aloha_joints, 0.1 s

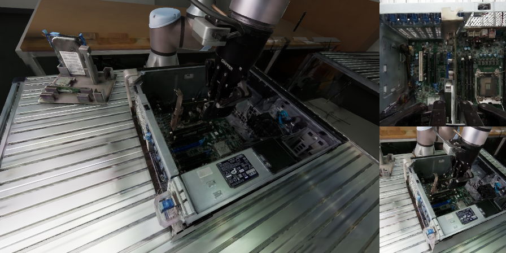R joints 71 -94 117 -116 -94 -108, 456 -38 192, 0 -9 -100, -100 1 0, 16. Camera 662 -234 415, -55 39 -74, 42 89 15
[1.241, -1.634, 2.043, -2.026, -1.648, -1.890, 0.18]

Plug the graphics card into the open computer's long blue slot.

[1.239, -1.625, 2.054, -2.044, -1.648, -1.892, 0.00]
